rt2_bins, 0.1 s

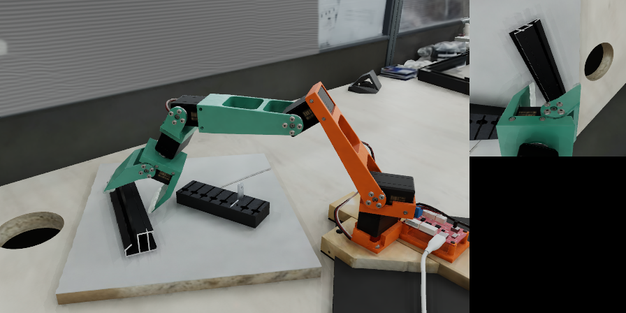R 273 -9 42, 46 -5 -88, 87 21 44, 45. Camera 53 400 298, 22 -88 -42, -97 -23 -1

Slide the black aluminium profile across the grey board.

0 131 128 128 127 124 128 134
